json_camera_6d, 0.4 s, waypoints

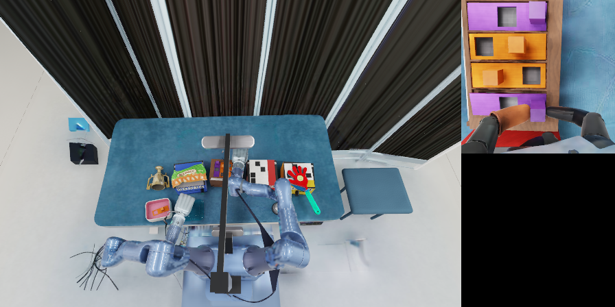R 30 51 1378, -16 47 87, 5 -87 49, 15, tips 4 103 106, -8 118 132, -13 79 74, -29 84 66, -47 88 59. L -223 284 1327, 4 39 92, 33 -87 36, 24, tips -2 102 112, 15 127 134, 23 76 91, 36 81 75, 55 88 71. Camera 1383, -2 -46 -89
{"right": {"position": [0.030, 0.051, 1.378], "rotation": [-0.985, -0.125, -0.117, 0.053, -0.872, 0.487], "gripper": 0.015, "thumb": [0.004, 0.103, 0.106], "index": [-0.008, 0.118, 0.132], "middle": [-0.013, 0.079, 0.074], "ring": [-0.029, 0.084, 0.066], "little": [-0.047, 0.088, 0.059]}, "left": {"position": [-0.223, 0.284, 1.327], "rotation": [-0.942, -0.290, 0.169, 0.333, -0.872, 0.358], "gripper": 0.024, "thumb": [-0.002, 0.102, 0.112], "index": [0.015, 0.127, 0.134], "middle": [0.023, 0.076, 0.091], "ring": [0.036, 0.081, 0.075], "little": [0.055, 0.088, 0.071]}}

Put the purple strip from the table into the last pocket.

{"right": {"position": [0.025, 0.055, 1.381], "rotation": [-0.998, -0.046, 0.044, 0.062, -0.867, 0.494], "gripper": 0.000, "thumb": [0.004, 0.103, 0.106], "index": [-0.008, 0.118, 0.132], "middle": [-0.013, 0.079, 0.074], "ring": [-0.029, 0.084, 0.066], "little": [-0.047, 0.088, 0.059]}, "left": {"position": [-0.223, 0.284, 1.327], "rotation": [-0.942, -0.290, 0.169, 0.333, -0.873, 0.357], "gripper": 0.031, "thumb": [-0.002, 0.102, 0.112], "index": [0.015, 0.127, 0.134], "middle": [0.023, 0.076, 0.091], "ring": [0.036, 0.081, 0.075], "little": [0.055, 0.088, 0.071]}}
